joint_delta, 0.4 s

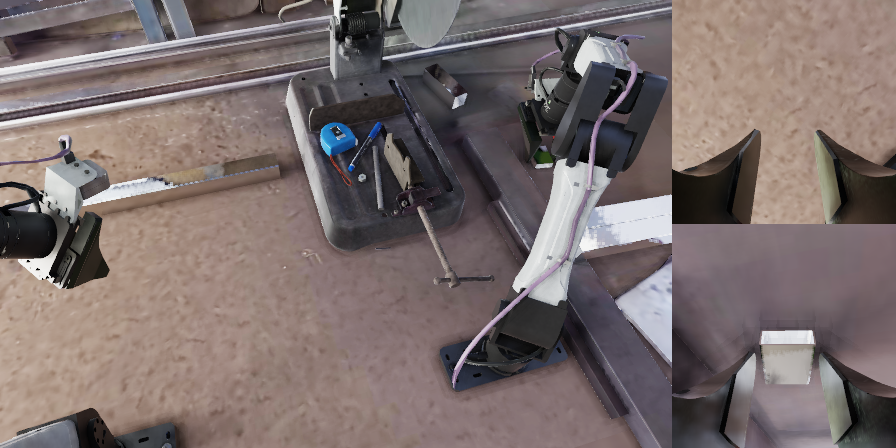R joints -36 141 122 -66 -3 -25, 375 -589 14, 10 -1 -100, -18 -98 -1, 53. L joints 3 70 62 -61 27 47, 249 270 166, 35 -44 -83, -76 -65 2, 44. Camera -125 5 717, 52 -14 -84, -26 -97 0

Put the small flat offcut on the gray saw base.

R501491498504502501447 L500500500500500500499
